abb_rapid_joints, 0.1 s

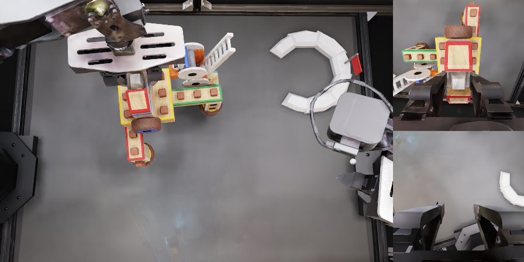R joints -3 -27 18 -2 85 21, 17 -218 287, 2 25 -97, 92 -38 -8, 39. L joints 23 12 -17 0 97 -75, 154 92 254, -1 2 -100, -11 99 2, 31. Camera 3 0 712, 14 0 -99, 0 -100 0
T_ROB_R: MoveAbsJ [-2.6,-26.6,17.8,-2.0,85.0,20.8], vmax, fine, tool0;
T_ROB_R: g_MoveTo 39.4;
T_ROB_L: MoveAbsJ [23.3,12.0,-17.2,-0.1,96.5,-75.3], vmax, fine, tool0;
T_ROB_L: g_MoveTo 31.1;

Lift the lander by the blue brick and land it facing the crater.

T_ROB_R: g_MoveTo 39.1;
T_ROB_L: MoveAbsJ [23.1,10.3,-11.7,0.2,91.6,-79.1], vmax, fine, tool0;
T_ROB_L: g_MoveTo 0.0;
